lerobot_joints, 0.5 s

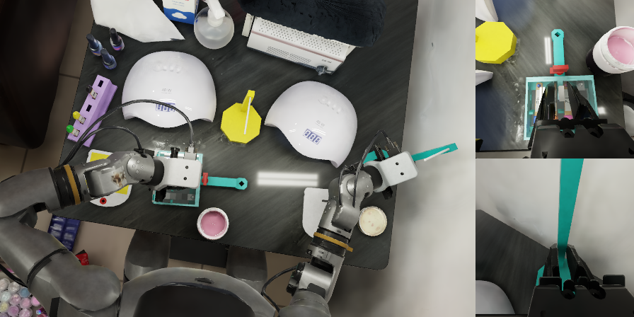R joints -18 -15 -15 14 26 15 -45, 324 -384 70, 51 -79 -35, -84 -55 1, 12. L joints -48 66 -70 -23 -41 28 -27, 210 44 33, 6 -64 -77, -100 -9 -1, 19. Camera 146 30 859, 15 -9 -99, 17 -98 11
{"right_j1.pos": -18.2, "right_j2.pos": -14.8, "right_j3.pos": -15.0, "right_j4.pos": 14.3, "right_j5.pos": 25.8, "right_j6.pos": 15.3, "right_j7.pos": -44.6, "right_grip.pos": 15, "left_j1.pos": -48.2, "left_j2.pos": 65.7, "left_j3.pos": -70.5, "left_j4.pos": -22.8, "left_j5.pos": -40.6, "left_j6.pos": 28.1, "left_j7.pos": -27.0, "left_grip.pos": 23}

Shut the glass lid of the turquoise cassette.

{"right_j1.pos": -17.7, "right_j2.pos": -15.2, "right_j3.pos": -14.9, "right_j4.pos": 13.5, "right_j5.pos": 26.4, "right_j6.pos": 15.9, "right_j7.pos": -43.4, "right_grip.pos": 37, "left_j1.pos": -48.2, "left_j2.pos": 65.7, "left_j3.pos": -70.5, "left_j4.pos": -22.8, "left_j5.pos": -40.6, "left_j6.pos": 28.1, "left_j7.pos": -27.0, "left_grip.pos": 23}
